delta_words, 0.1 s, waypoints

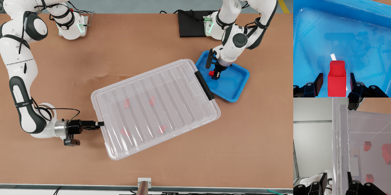R -236 884 165, 100 0 8, 0 100 0, 42. L 428 1036 523, 1 100 0, 32 0 95, 55. Camera 1058, -1 94 33, 100 2 0

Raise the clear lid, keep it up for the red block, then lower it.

R up 1 away 1 tipaway 0 close 1 L right 1 up 4 away 1 tipaway 0
